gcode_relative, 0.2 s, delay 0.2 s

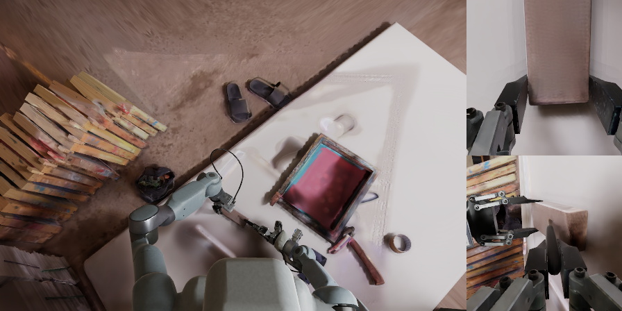R 349 -43 52, 54 76 -36, -21 -30 -93, 10. L 428 78 17, -12 -18 -98, -82 58 -1, 51. Camera 53 22 1569, 39 1 -92, 0 -100 -1

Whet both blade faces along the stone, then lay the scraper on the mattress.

T1 G91 G1 X8.8 Y13.2 Z0.0 A0.0 B0.0 C0.0 S0.0
T2 G91 G1 X0.0 Y0.0 Z0.0 A0.0 B0.0 C0.0 S9.7
